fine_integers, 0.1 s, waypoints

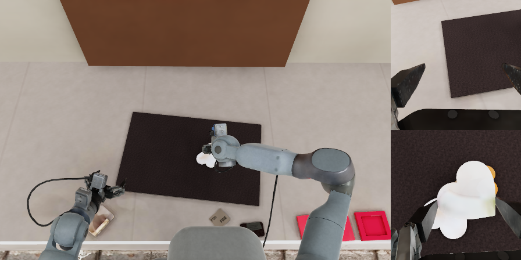R 592 -50 63, 42 5 -91, 11 -99 -1, 78. L 422 337 191, 79 -20 -58, -26 -96 -3, 101. Camera -7 32 1353, 47 0 -88, 1 -100 0
59217,-5027,6325,-30324,-1678,-6748,7796,42172,33736,19116,26832,-3850,13951,10140

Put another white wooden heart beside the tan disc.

61608,-3466,5844,-30500,-1096,-6856,6410,42172,33736,19116,26832,-3850,13951,10140
